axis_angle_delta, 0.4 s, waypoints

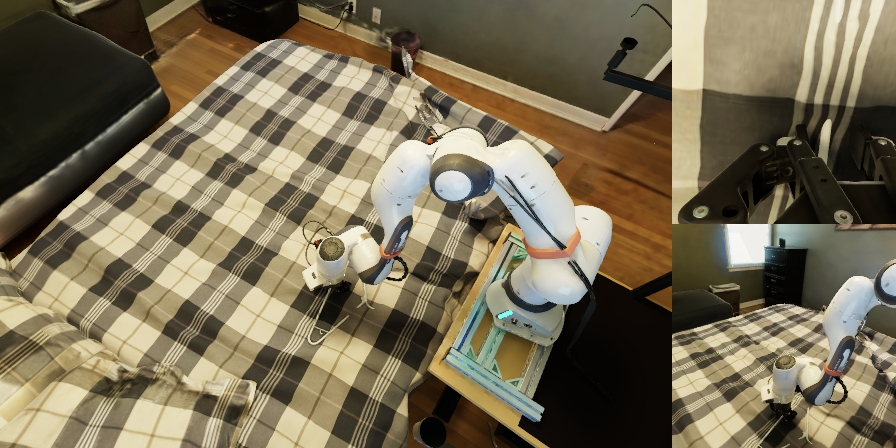R 498 237 7, 4 -4 -100, -96 -27 -3, 35. Camera 228 586 1203, 29 -41 -86, -81 -58 0

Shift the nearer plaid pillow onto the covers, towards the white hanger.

position: -0.1 0.6 7.7; rotation: 0.50 -0.81 0.31 0.8; gripper: 3.5
